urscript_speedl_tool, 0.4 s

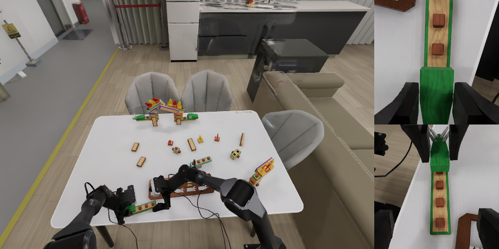R -155 817 293, -72 64 -27, -31 5 95, 80. L -274 854 261, 25 97 8, 31 0 -95, 31. Camera 907, 0 72 69, 100 0 0

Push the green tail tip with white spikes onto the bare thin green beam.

speedl(in_tool([0.003, 0.001, 0.000, -0.01, 0.00, -0.01]), a=5) # right
rq_move(0) # right
speedl(in_tool([-0.003, 0.000, 0.005, 0.01, 0.04, 0.00]), a=5) # left
rq_move(255) # left
